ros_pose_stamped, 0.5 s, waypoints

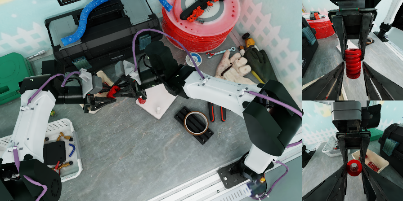R 400 22 167, 14 95 -29, 98 -19 -12, 30. L 401 42 146, -22 -90 -38, -97 19 11, 41. Camera 142 11 753, 29 -13 -95, -39 -92 0
right_pose: {position: {x: 0.3999, y: 0.0223, z: 0.1668}, orientation: {x: -0.641, y: -0.484, z: -0.426, w: 0.416}}
right_gripper: {position: 0.0299}
left_pose: {position: {x: 0.4011, y: 0.0417, z: 0.1458}, orientation: {x: 0.550, y: -0.621, z: 0.317, w: 0.460}}
left_gripper: {position: 0.0414}

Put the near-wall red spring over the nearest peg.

right_pose: {position: {x: 0.3991, y: 0.0195, z: 0.1697}, orientation: {x: -0.637, y: -0.484, z: -0.430, w: 0.418}}
right_gripper: {position: 0.0000}
left_pose: {position: {x: 0.4145, y: 0.0725, z: 0.1536}, orientation: {x: 0.566, y: -0.625, z: 0.309, w: 0.440}}
left_gripper: {position: 0.0425}
